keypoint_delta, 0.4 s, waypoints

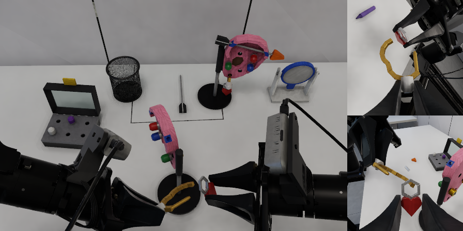R 56 414 185, -92 33 21, 23 3 97, 25. L -35 397 146, 86 52 -4, 37 -65 -66, 15. Camera 623, -1 78 62, 100 1 0

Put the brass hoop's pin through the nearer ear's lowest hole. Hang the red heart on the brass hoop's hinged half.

R485511512506502515493500467 L500500500495510510505490490
